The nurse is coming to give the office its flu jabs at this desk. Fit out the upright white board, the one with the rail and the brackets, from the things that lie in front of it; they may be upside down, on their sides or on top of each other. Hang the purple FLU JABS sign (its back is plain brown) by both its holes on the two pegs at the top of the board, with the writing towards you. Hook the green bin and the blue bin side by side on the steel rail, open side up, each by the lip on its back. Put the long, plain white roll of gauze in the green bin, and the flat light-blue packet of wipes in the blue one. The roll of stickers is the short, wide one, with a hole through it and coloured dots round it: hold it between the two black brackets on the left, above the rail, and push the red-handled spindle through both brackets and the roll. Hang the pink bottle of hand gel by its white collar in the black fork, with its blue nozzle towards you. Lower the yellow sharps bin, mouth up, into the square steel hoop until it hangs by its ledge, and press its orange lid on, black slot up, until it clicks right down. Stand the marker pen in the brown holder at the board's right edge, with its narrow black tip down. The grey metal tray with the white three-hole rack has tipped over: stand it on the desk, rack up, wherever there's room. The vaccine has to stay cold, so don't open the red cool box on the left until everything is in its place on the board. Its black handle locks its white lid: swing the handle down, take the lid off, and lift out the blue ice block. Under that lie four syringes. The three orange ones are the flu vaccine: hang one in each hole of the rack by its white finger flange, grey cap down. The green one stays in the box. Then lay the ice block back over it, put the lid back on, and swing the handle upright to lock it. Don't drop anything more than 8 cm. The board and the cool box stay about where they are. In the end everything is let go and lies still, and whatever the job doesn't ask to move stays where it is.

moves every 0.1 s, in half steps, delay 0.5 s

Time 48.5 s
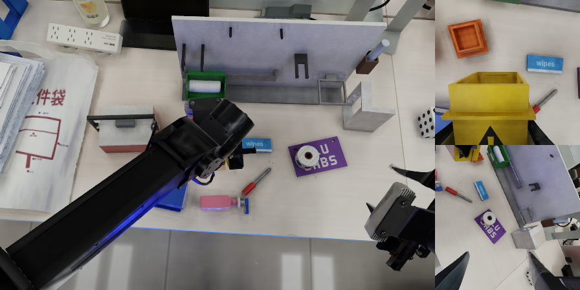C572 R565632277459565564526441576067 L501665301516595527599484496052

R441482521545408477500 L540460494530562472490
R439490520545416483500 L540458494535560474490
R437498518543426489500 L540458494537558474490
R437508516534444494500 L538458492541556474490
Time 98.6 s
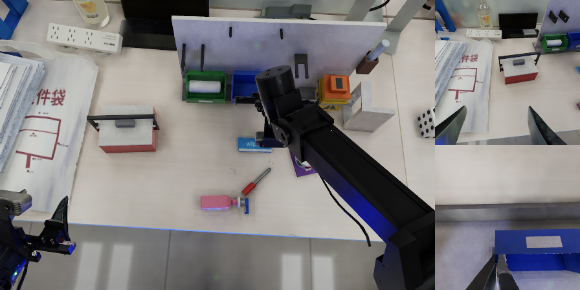C572 R534673340504574567400501505002 L432639275515551585599498484067

hold
hold
R498502500500500500540
R498500500500500500540
R498500498500500500540
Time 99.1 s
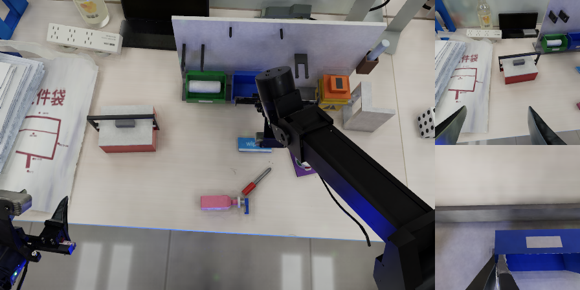C572 R534674340504574567400501505002 L432639275515551585599498484067

R500502498500500498527
R500502498500500498514
R500500498500500498505
hold
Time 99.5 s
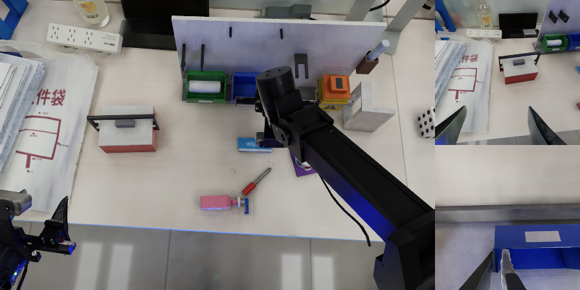C572 R534674340504574567400501505031 L432639275515551585599498484067

hold
hold
R502496496
R500494492
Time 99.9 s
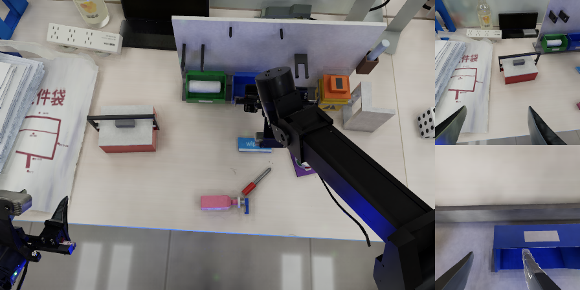C572 R534674340504574567400501505058 L432639275515551585599498484067

R499480480
R498462472
R498450462498504508500
R499452456493510514500
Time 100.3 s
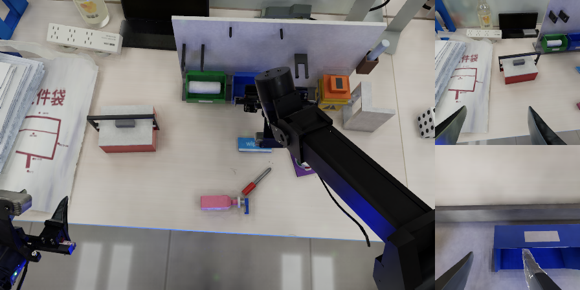C572 R534674340504574567400501505058 L432639275515551585599498484067

R499464450482526529500
R495476448472538542500
R495488450463554552500
R495496450457564559500
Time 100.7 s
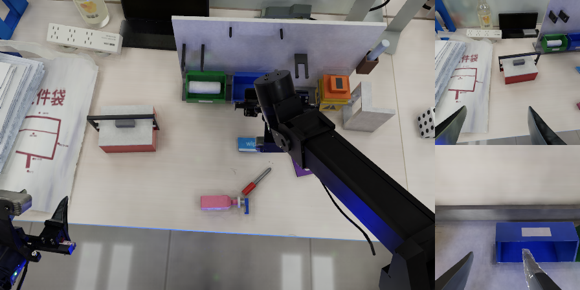C572 R533669335504574567400501505058 L432639275515551585599498484067

R495510452453574557500
R497522454449578553500
R495526456447580547500
R492526458446582543500
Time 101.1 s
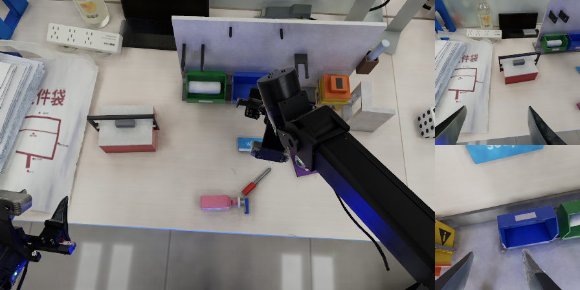C572 R533664327501584555405483527058 L432639275515551585599498484067

R492528460450580535500
R492530462450576529500
R490532469457566523500
R490536473463556518500
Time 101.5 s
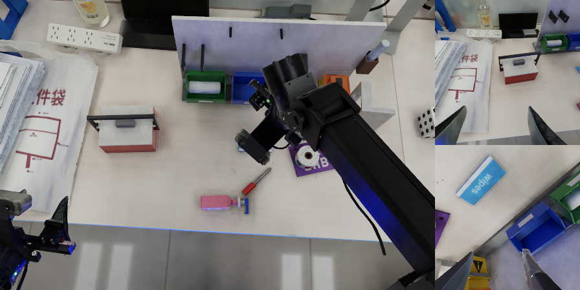C572 R533666320493595531437472573058 L432639275515551585599498484067

R491536481473540512500
R489534489481528509500
R490522493490514507500
R492514494494508504500
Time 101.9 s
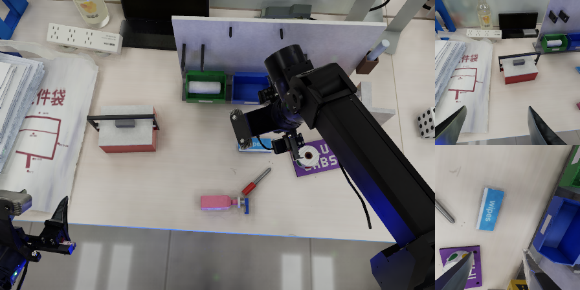C572 R531671314486599509482489598058 L432639275515551585599498484067

R492506496496504504500
R494502496
R494500494
R494500496
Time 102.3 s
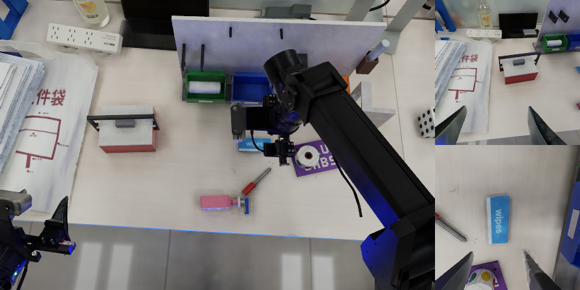C572 R530678312484599500501500600058 L432639275515551585599498484067

R494500496
R494500496
R496498496
R498498496
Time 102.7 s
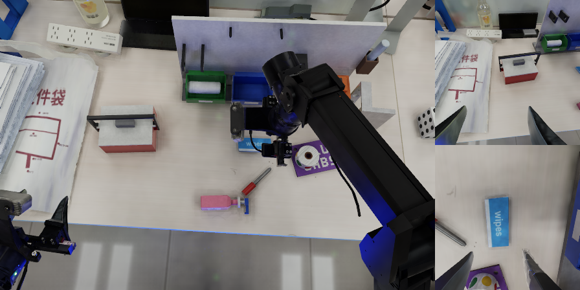C572 R530678312484599500503500600058 L432639275515551585599498484067

hold
hold
hold
R498508500
R498518500
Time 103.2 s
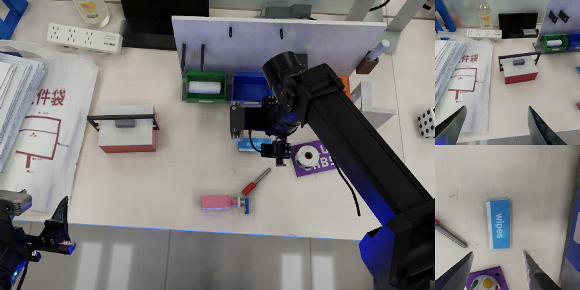C572 R529678312482598499503501600058 L432639275515551585599498484067

R494532500
R492544500
R490546503
R490546505
R492532504
R494522502
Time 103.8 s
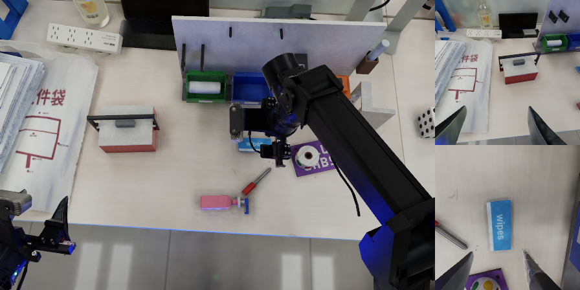C572 R529681311482598499503502600058 L432639275515551585599498484067

R498510502
R500506500
R500506500
R500504500
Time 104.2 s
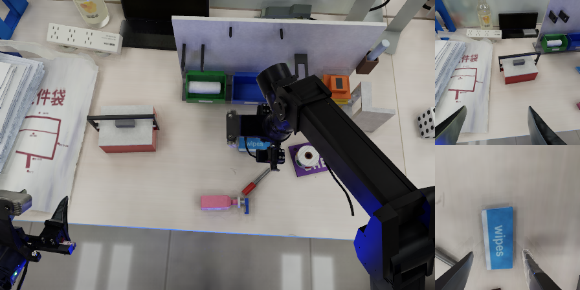C572 R528689311482598498503502600058 L432639275515551585599498484067

hold
hold
R500502500500500500463
R500502500500500500463
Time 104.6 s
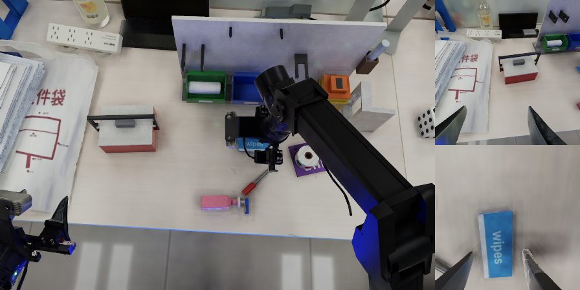C572 R527689312482598499503502600058 L432639275515551585599498484067

R500502500500500500476
R500502500500500500489
R500502500500500500490
R500502500500500500490
hold
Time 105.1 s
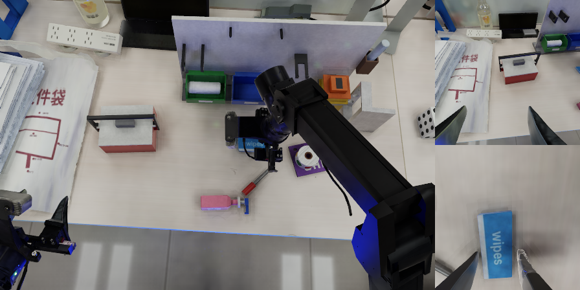C572 R527690312482598499503502600032 L432639275515551585599498484067

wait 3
R500490500
R500478500
R500452502508496496490
R500428506516492493490
R499400518537480482490
R500386532556472473490
R499388546574468462490
R497394556584470455490
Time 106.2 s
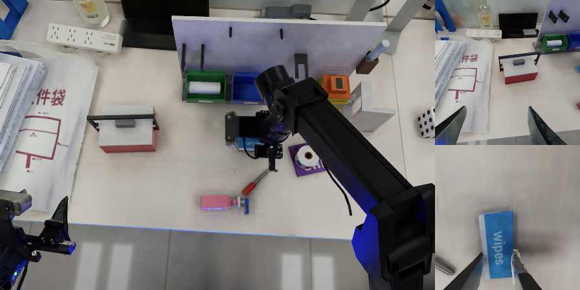C572 R527688311483598499503502600032 L432639275515551585599498484067

R498406566585478451490
R498410572585486453490
R502434570574496460490
R504450566562502466490
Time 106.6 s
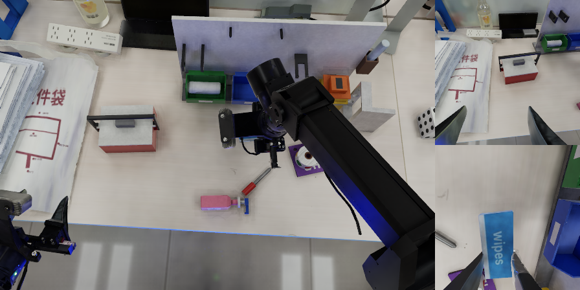C572 R526671315494596526485473595032 L432639275515551585599498484067

R505476556545506477490
R505500548531506484490
R506514536518504491490
R506512530512504495490
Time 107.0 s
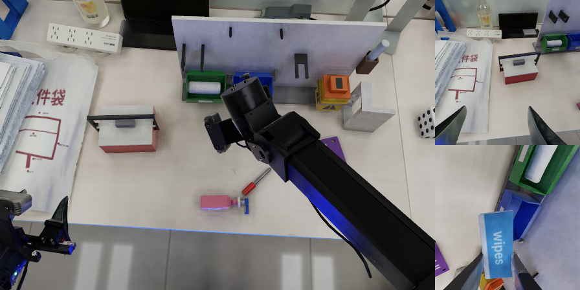C572 R524660326512572568461440570032 L432639275515551585599498484067

R507502522508504500490
R507494514506504500490
R505486510506504500490
R504486508
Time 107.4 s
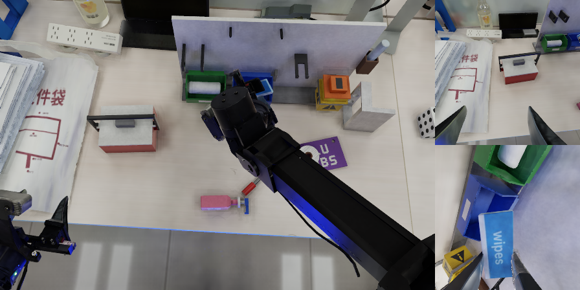C572 R524662334520556581454432558032 L432639275515551585599498484067

R504484508
R504482508
R504482506
R504486504
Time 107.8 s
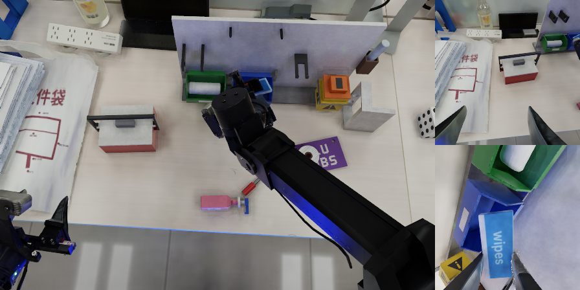C572 R524665336520555581455432557032 L432639275515551585599498484067

R504492504
R502492502
R502494502
hold
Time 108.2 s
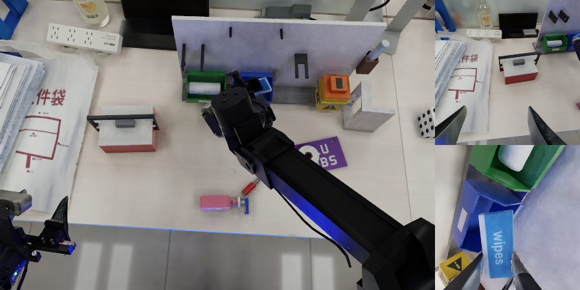C572 R525664337521554582455431557032 L432639275515551585599498484068

hold
R500500502
R502504506502502500490
R500510508
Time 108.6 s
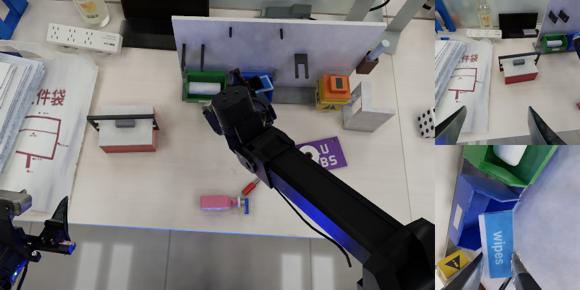C572 R525663337522553582455431557032 L432639275515551585599498484068

R500518506
R500522504
R500522504
R500524504
R500526502
R500526502
R500528502
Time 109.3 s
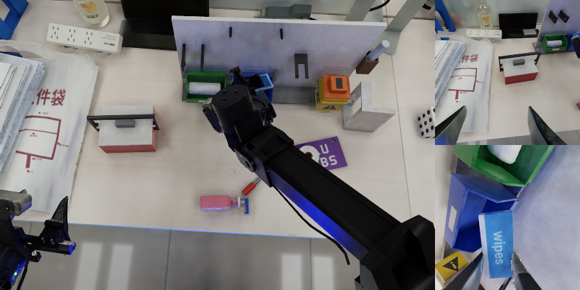C572 R525664339522551583456429556032 L432639275515551585599498484068

R500524502
R500518500
R500514498
R498512498
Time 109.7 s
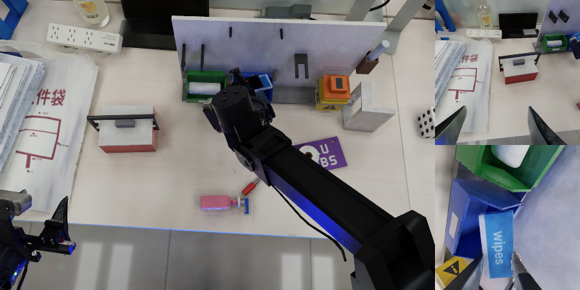C572 R525666339522551583456429555032 L432639275515551585599498484068

R498512498
R500510498
R498508498
R498504498
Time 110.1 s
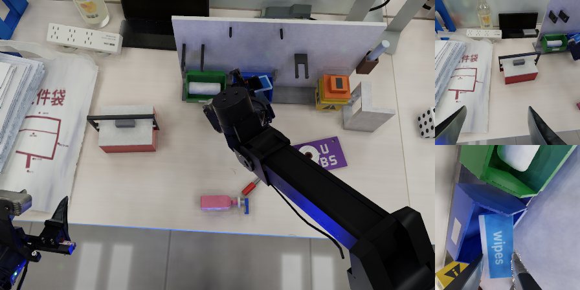C572 R525668340523551583456429556032 L432639275515551585599498484068

hold
hold
hold
R500500500500500500514 L500500500500500500507
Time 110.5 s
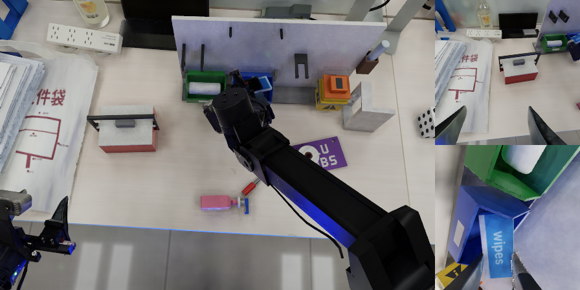C572 R525669340523552583456430556032 L432639275515551585599498484068

R500500498500500500512 L502500500500500500507
R498496492500500500508 L512504501500504500500
R495492486 L522508505500506500500
R492480472 L549516513502512500500
R492468460 L569520520506518498500
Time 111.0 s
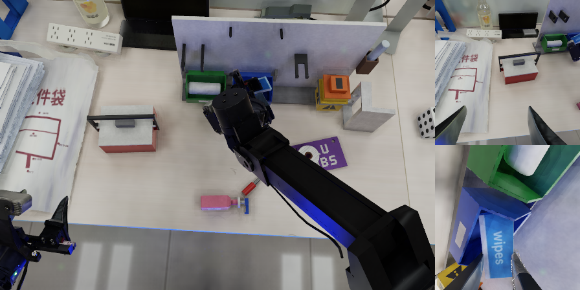C572 R525669340522552582456430556034 L432639275515551585599498484070

R495458446504506508500 L596524524508524496500
R498454436503510514500 L612524530510526495500
R517450421504520534500 L628526531510530493500
R533450410507528552500 L632524530512532493500
